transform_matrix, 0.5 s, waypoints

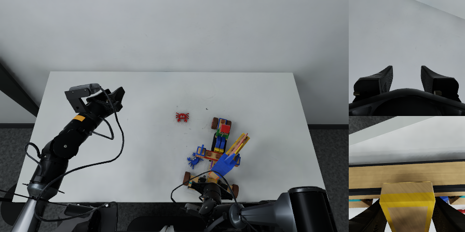R 122 -134 40, 55 -15 -82, 28 96 1, 50. L 331 189 328, 88 -35 -32, 17 86 -49, 47. Camera -4 14 884, 42 -1 -91, 1 -100 1
right matrix: -0.789 0.278 0.548 0.122 0.233 0.961 -0.151 -0.134 -0.569 0.008 -0.823 0.040; gripper: 0.050
left matrix: -0.449 0.168 0.878 0.331 -0.372 0.858 -0.355 0.189 -0.813 -0.485 -0.323 0.328; gripper: 0.047

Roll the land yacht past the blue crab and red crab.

right matrix: -0.816 0.224 0.532 0.099 0.240 0.970 -0.041 -0.132 -0.525 0.094 -0.846 0.079
left matrix: -0.448 0.168 0.878 0.331 -0.371 0.858 -0.354 0.189 -0.813 -0.485 -0.323 0.329
